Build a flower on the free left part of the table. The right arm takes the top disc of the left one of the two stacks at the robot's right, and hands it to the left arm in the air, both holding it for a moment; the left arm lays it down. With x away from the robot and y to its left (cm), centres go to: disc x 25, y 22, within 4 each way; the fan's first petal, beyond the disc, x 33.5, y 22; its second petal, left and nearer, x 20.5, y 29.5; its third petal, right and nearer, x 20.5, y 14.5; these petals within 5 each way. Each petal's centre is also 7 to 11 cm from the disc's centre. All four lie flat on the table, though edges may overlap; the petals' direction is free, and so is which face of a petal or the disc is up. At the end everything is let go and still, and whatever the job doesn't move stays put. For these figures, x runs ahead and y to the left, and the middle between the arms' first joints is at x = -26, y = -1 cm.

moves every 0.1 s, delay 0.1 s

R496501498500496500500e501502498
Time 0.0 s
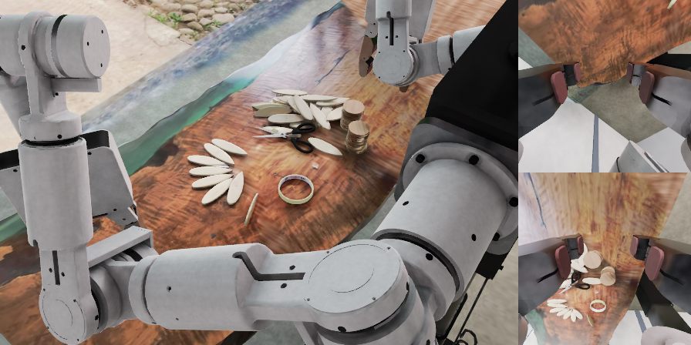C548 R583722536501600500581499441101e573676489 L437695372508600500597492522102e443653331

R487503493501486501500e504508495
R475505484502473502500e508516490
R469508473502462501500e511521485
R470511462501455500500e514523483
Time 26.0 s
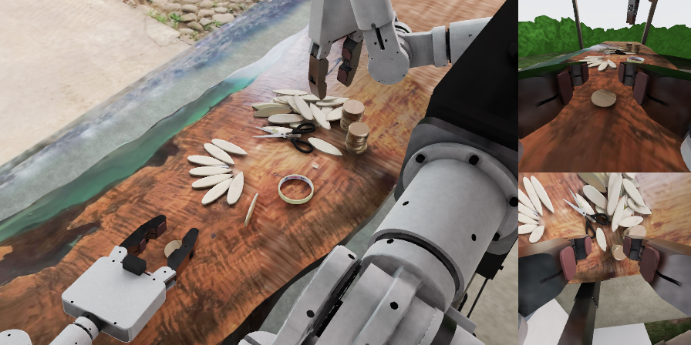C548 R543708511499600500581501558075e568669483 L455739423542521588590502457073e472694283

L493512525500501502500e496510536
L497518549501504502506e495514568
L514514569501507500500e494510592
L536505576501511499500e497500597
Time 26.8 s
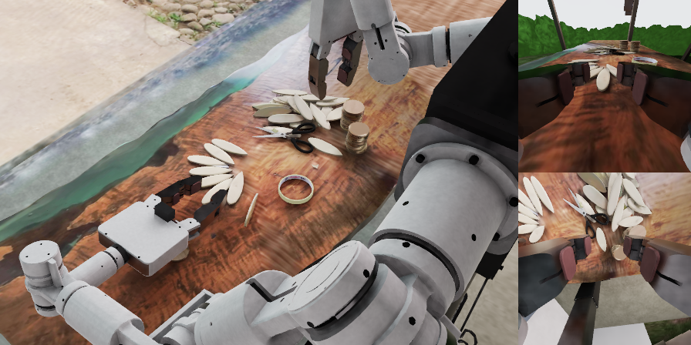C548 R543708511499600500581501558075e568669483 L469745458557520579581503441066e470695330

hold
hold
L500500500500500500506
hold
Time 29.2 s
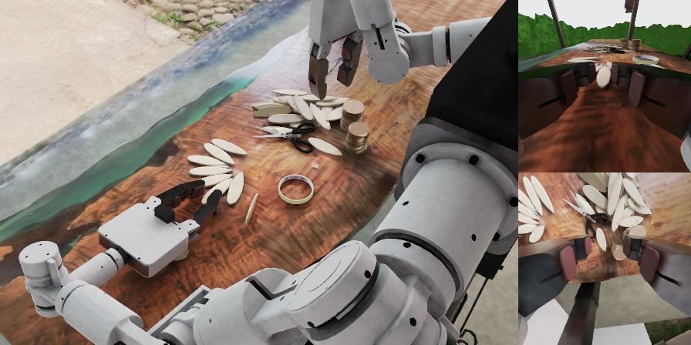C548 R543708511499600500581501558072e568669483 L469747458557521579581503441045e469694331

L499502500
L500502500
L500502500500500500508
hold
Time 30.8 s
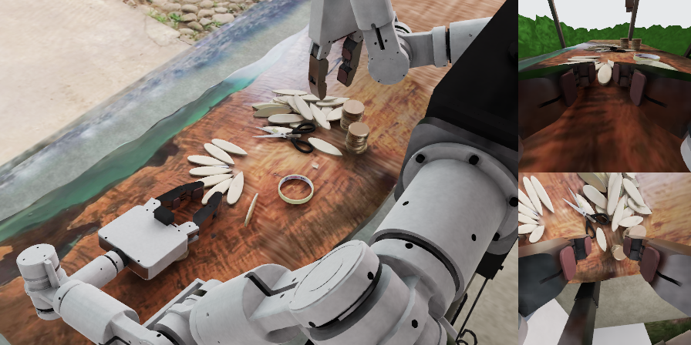C548 R543708511499600500581501558075e568669483 L469749459557520579581503441046e467692333

L500500500
hold
L500500499
L500499499
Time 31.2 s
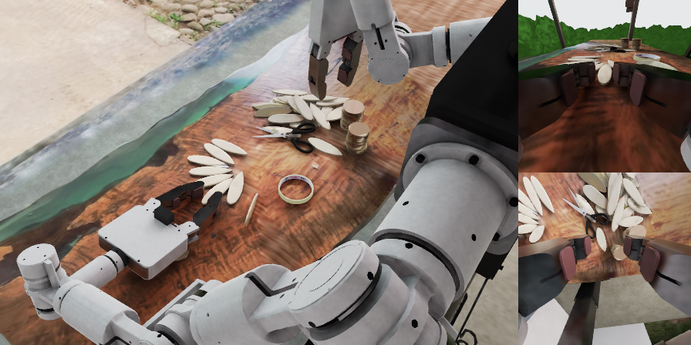C548 R543708511499600500581501558075e568669483 L469749459557520579581503441046e467692333

hold
hold
hold
hold
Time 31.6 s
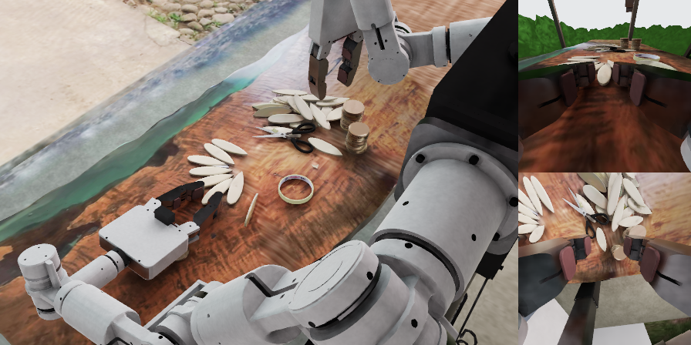C548 R543708511499600500581501558075e568669483 L469749459557520579581503441046e468692333

hold
hold
hold
hold
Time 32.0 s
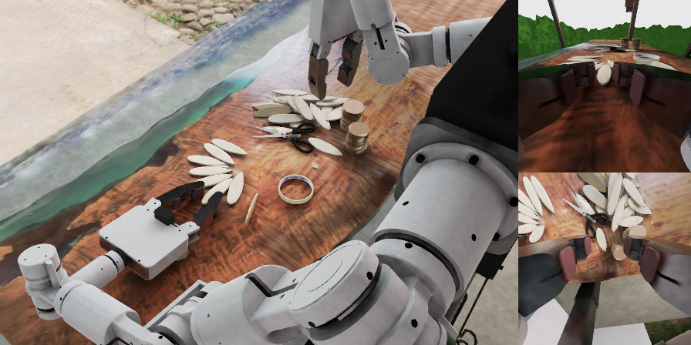C548 R543708511499600500581501558075e568669483 L469749459557520579581503441046e468692333

hold
hold
L501499500
L501501501
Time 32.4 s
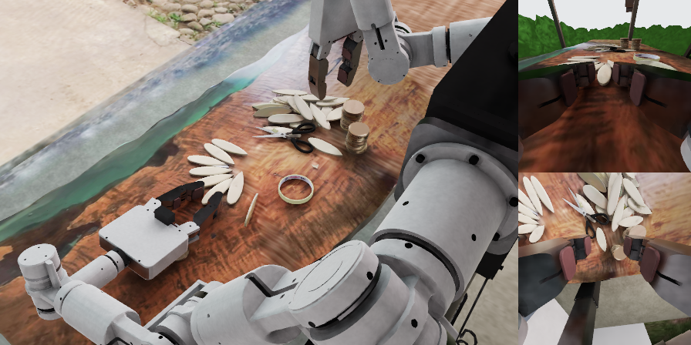C548 R543708511499600500581501558075e568669483 L469749459557520579581503441046e468692333

L501503501
L501501501500501500488
L501500501500501500487
L500500500500500500508e501502499
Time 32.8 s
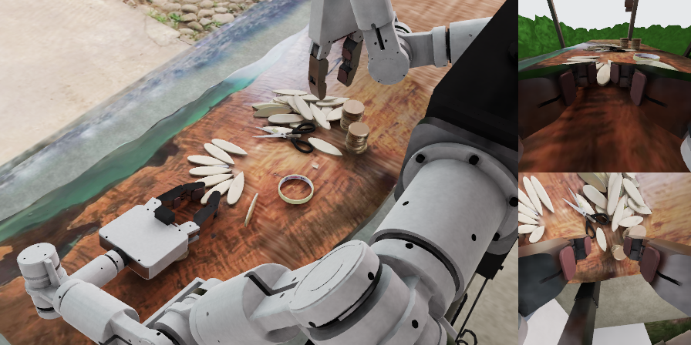C548 R543708511499600500581501558074e568669483 L469749459558520579580503440031e467691334

Le503504496
L500501500500500500508
hold
L500500500500500500506e502503498
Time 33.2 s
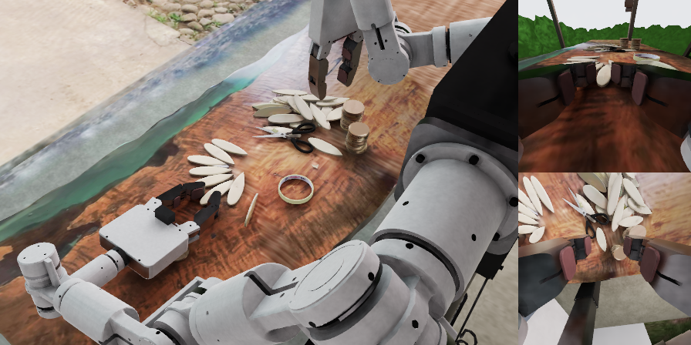C548 R543708511499600500581501558073e568669483 L469749459558520579580503440031e467691334

Le503504497
L500500500500500500506
hold
Le502503497
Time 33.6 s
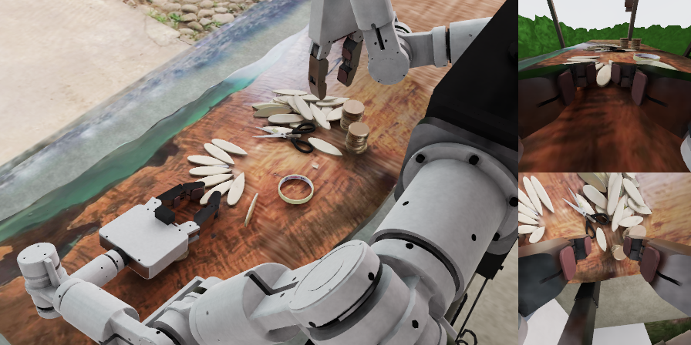C548 R543708511499600500581501558075e568669483 L469749459558520579580503440031e467691334

Le502503497
Le502503497
Le502503497
Le502503497
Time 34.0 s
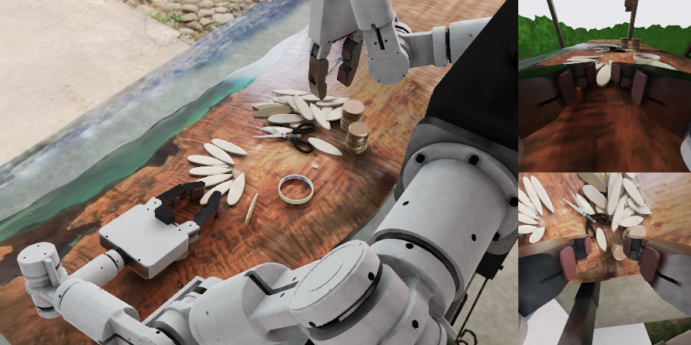C548 R543708511499600500581501558072e568669483 L469749459558520579580503440031e467691334

Le502503497
Le503503497
Le503503497
Le502503497
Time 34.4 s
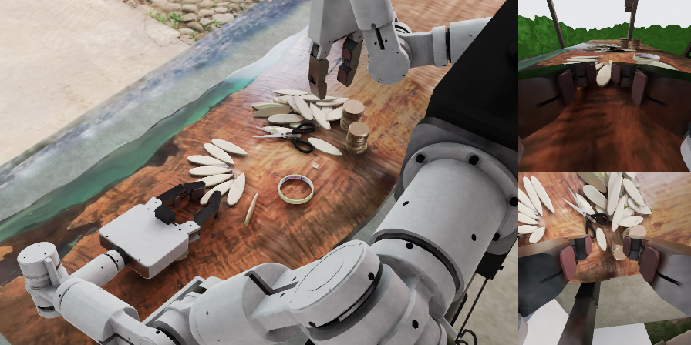C548 R543708511499600500581501558072e568669483 L469749459558520579580503440031e467691334

Le502503497
Le503503497
Le503504497
Le502503497
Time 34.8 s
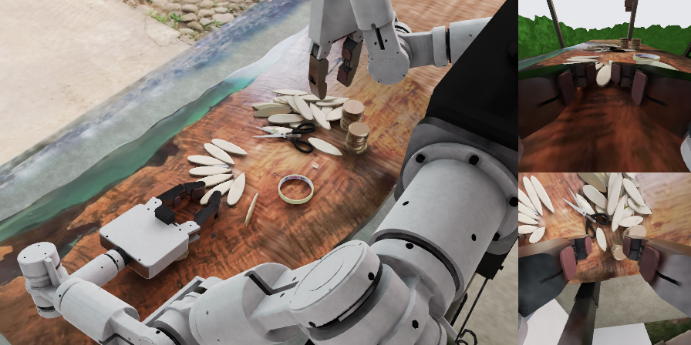C548 R543708511499600500581501558072e568669483 L469749459558520579580503440031e467691334

Le502503497
Le502503497
Le502503497
Le502503497
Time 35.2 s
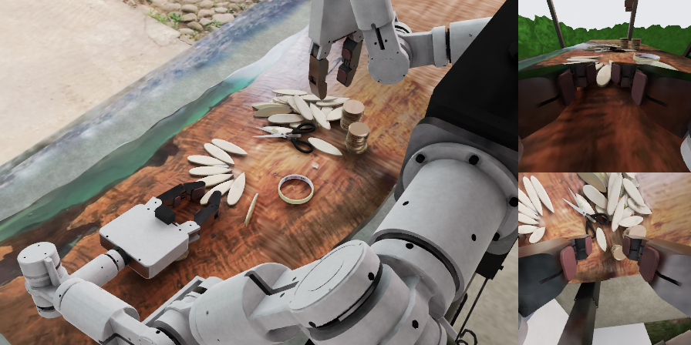C548 R543708511499600500581501558071e568669483 L469749459558520579580503440031e467691334

Le502503497
Le503504497
Le503504497
Le502503497
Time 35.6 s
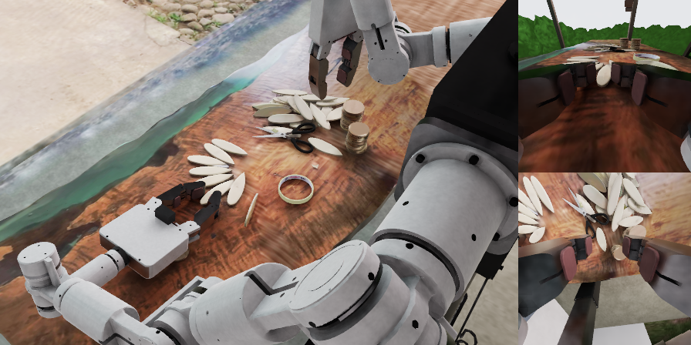C548 R543708511499600500581501558071e568669483 L469749459558520579580503440031e467691334

Le502503497
Le502503497
Le502503497
Le502503497
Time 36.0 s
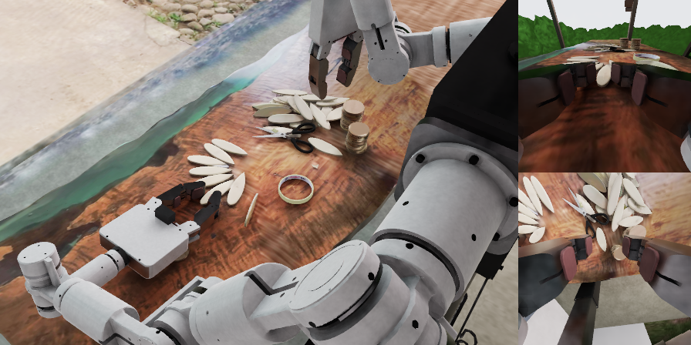C548 R543708511499600500581501558073e568669483 L469749459558520579580503440031e467691334

Le503504497
Le503504497
Le502503497
Le502503497
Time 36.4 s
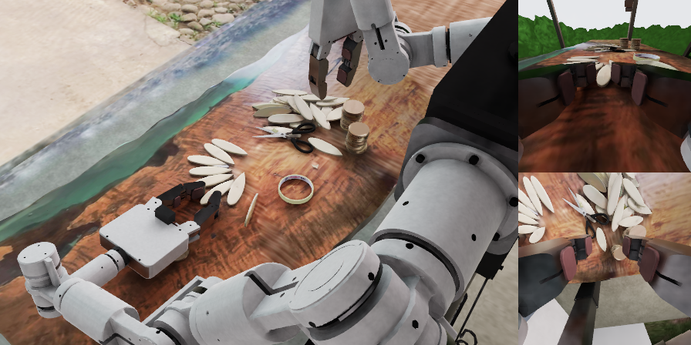C548 R543708511499600500581501558071e568669483 L469749459558520579580503440031e467691334

Le502503497
Le502503497
Le502503497
Le502503498
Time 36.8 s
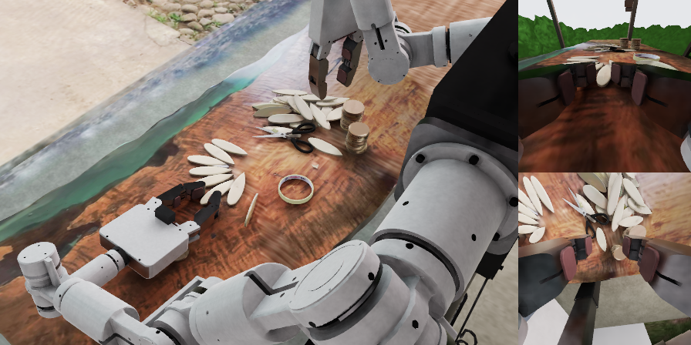C548 R543708511499600500581501558073e568669483 L469749459558520579580503440031e467691334

Le502503498
hold
L500499500
L500496499e504506494
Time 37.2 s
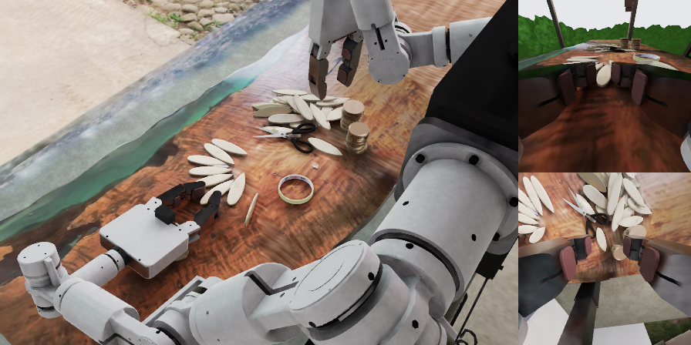C548 R543708511499600500581501558074e568669483 L469749459558520579580503440031e467691334

L499494498
L497495495
L495496493
L494497493
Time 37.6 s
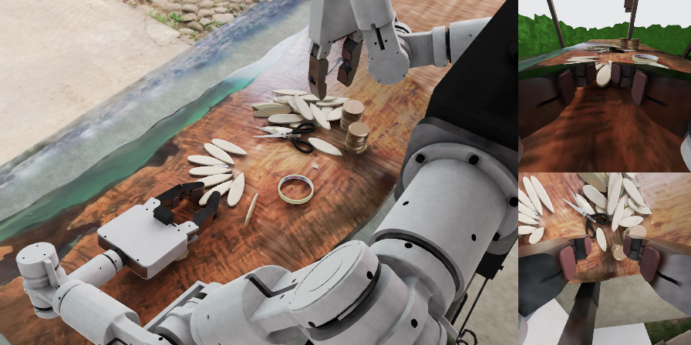C548 R543708511499600500581501558075e568669483 L469748457558521579580503440031e468692332

L495497494
L496497496
L494486493
L492475490
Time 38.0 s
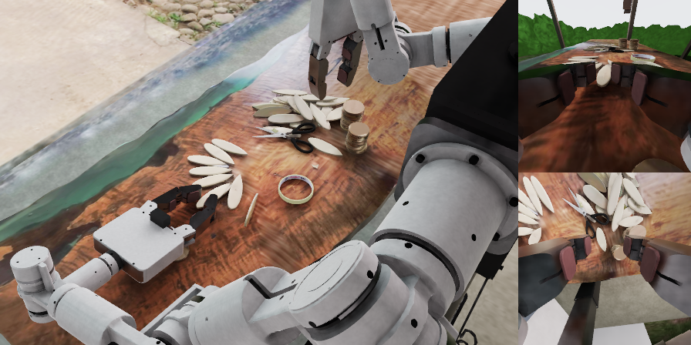C548 R543708511499600500581501558075e568669483 L467746455558521579580502440031e467692330

L495484493
L499497498
hold
hold
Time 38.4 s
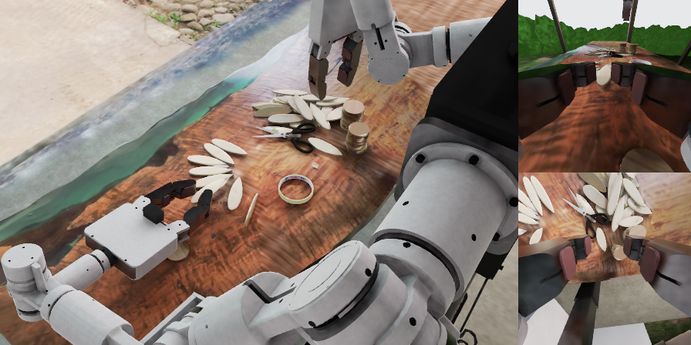C548 R543708511499600500581501558075e568669483 L465741453558521579580503440031e467694327

hold
hold
hold
hold
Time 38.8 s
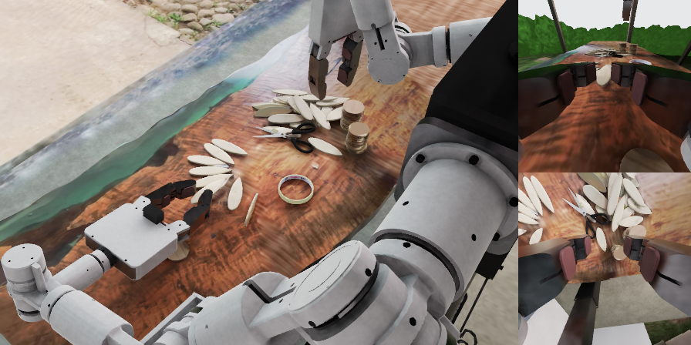C548 R543708511499600500581501558075e568669483 L465741453558521579580503440031e467694327

hold
hold
hold
hold
